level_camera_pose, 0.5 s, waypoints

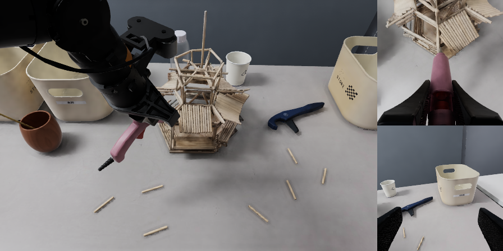R 339 265 190, 24 10 97, 97 6 -24, 100. L -67 287 315, 20 91 37, 80 7 -59, 25. Camera 463, 1 71 71, 100 -1 0
R585566298524510597597506476100 L483572329520591537580507441025

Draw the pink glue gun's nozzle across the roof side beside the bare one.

L485569329523589540581505442000
